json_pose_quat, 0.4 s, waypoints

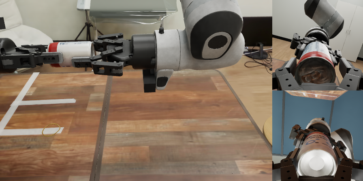R 417 131 256, -1 100 -1, -99 -1 -12, 50. L 414 173 258, 1 -100 0, -97 -1 25, 66. Camera -35 18 465, 83 0 -56, -1 -100 -2
{"right": {"position": [0.417, 0.131, 0.256], "rotation": [0.525, -0.535, 0.468, 0.468], "gripper": 0.050}, "left": {"position": [0.414, 0.173, 0.258], "rotation": [0.558, 0.561, -0.430, 0.436], "gripper": 0.066}}

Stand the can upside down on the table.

{"right": {"position": [0.412, 0.107, 0.255], "rotation": [0.480, -0.568, 0.504, 0.438], "gripper": 0.010}, "left": {"position": [0.413, 0.229, 0.257], "rotation": [0.551, 0.565, -0.436, 0.432], "gripper": 0.085}}
